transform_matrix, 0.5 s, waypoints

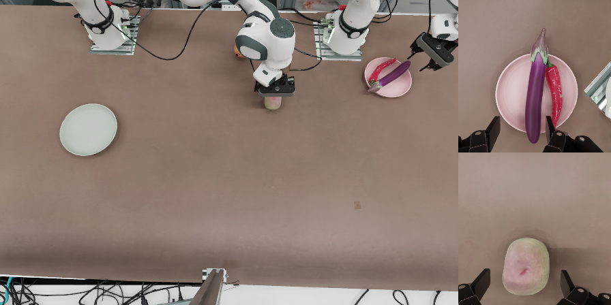R 304 197 66, 4 9 -100, -1 -100 -9, 89. L 215 720 168, -8 -7 -99, -76 -64 11, 60. Camera 875 33 1034, -32 -1 -95, -2 100 0
right matrix: 0.999 -0.010 0.039 0.304 -0.014 -0.996 0.085 0.197 0.038 -0.085 -0.996 0.066; gripper: 0.089
left matrix: 0.648 -0.757 -0.084 0.215 -0.761 -0.644 -0.072 0.720 0.000 0.111 -0.994 0.168; gripper: 0.060

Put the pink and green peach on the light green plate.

right matrix: 0.999 -0.026 0.036 0.303 -0.029 -0.995 0.091 0.200 0.033 -0.091 -0.995 0.032
left gripper: 0.061
